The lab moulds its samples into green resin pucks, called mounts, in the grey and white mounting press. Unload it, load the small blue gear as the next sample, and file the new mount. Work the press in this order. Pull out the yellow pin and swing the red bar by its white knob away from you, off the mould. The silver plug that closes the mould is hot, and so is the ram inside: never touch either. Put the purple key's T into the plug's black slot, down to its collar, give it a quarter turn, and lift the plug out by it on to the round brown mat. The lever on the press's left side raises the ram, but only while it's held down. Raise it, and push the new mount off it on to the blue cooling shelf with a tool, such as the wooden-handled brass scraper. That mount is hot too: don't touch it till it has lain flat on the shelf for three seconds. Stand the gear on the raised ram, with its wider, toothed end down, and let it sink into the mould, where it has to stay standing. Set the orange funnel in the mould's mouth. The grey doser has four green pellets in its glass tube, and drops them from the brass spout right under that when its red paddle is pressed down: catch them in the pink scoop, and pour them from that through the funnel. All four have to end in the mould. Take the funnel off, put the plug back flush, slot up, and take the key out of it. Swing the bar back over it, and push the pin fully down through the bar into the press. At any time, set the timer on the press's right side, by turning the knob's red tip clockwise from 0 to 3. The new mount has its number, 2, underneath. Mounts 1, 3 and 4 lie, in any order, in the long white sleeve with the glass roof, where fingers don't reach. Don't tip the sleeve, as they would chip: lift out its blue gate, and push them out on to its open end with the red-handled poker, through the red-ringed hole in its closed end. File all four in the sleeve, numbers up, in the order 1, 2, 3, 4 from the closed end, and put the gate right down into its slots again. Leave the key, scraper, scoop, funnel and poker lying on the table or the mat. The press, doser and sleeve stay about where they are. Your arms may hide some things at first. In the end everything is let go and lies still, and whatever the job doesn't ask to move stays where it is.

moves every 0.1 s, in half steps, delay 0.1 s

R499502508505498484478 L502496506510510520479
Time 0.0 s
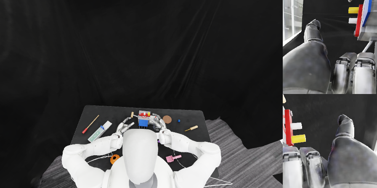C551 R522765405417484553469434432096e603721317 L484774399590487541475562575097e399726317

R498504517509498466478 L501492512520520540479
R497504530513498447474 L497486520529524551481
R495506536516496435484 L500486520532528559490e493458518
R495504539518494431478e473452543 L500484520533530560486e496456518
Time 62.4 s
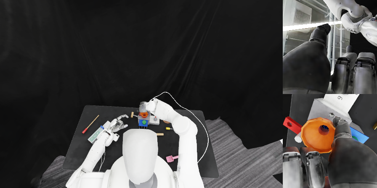C551 R511772423516594531589499454088e564689344 L476744384595471496504502600058e408754287

hold
hold
hold
hold
R496468495 L515512473513508523481
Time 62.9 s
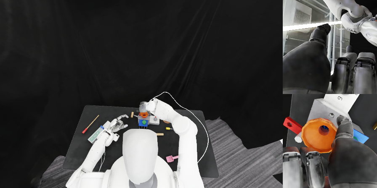C551 R512771424517594531589499454090e564688343 L476744384595471496504502600058e407753287

R494436492 L533524447526518543481
R517452469496508505486 L539528432534522555480
R538486444490514510486 L544530426537524562490
R550502434488518514486 L543532424537524562486
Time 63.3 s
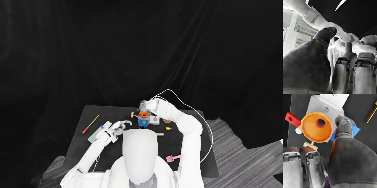C551 R514763416514595526587501450078e573681340 L485750370597513478524484596028e400747288

R553510427488520517493 L543534424537524562491
R558516421488522517491 L545534423539524564488
R561518418488524517494e580488454 L545532423539524564492
R565522410485526519491e583496444 L546532425537524562500
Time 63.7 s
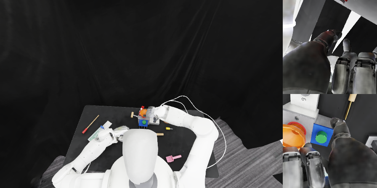C551 R524766401506598517579506438065e589679333 L494757355578557473547476585009e393740290

R567526403483526521494 L547532424537524562500
R570530401483526521491 L527516457521514534500e498486527
R569530399484526522494 L506500491505504506500e495488514
R567532403484526522492
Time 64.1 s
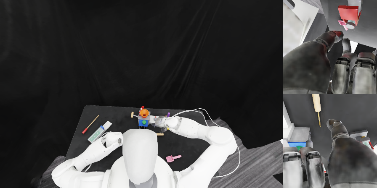C551 R538772380493600504564508424050e607681318 L501762343551584478565479573007e392736294

R567536403483528521494
R566538402483528521491
R566540402486526521494
R566544402486526521500
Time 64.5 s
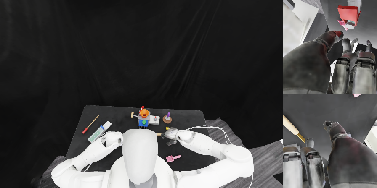C551 R552780358477597495547506412037e621689295 L501762343551583478565479573007e392736295

R566544405484526522500
R561546408485524519500
R559550412486524518500
R532530450491514512500
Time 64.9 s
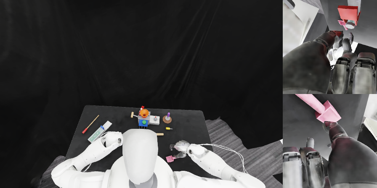C551 R567791336460591490527501404035e625701268 L501762343551583478565479573007e392736295

R509508488
hold
hold
hold
